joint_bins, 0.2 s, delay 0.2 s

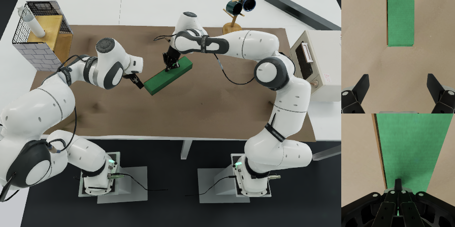R joints -7 45 52 -89 -12 119 93, 522 49 68, -25 32 -91, -78 -63 -1, 0. L joints -28 -32 -4 -152 -7 136 27, 377 202 174, 19 -15 -97, -77 -63 -5, 88. Camera -203 21 1079, 40 0 -92, 1 -100 0

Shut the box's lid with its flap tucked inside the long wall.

113 120 135 127 132 118 121 117 128 128 128 128 128 128 128 254
